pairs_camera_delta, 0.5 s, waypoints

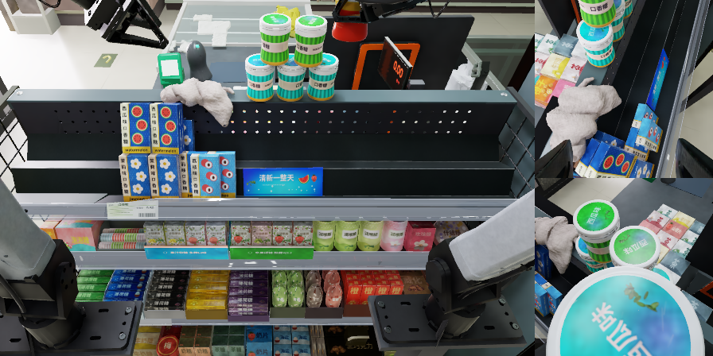R 125 -248 552, -51 3 86, 78 -41 48, 50. L -165 -218 551, 67 31 67, 34 67 -66, 64. Camera 551, 1 -71 -70

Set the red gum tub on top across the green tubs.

R: position x=-14 y=-22 z=-14 rotation rx=+3.8 ry=-0.5 rz=+0.4 grip=-11 | L: position x=-1 y=+0 z=+0 grip=+1
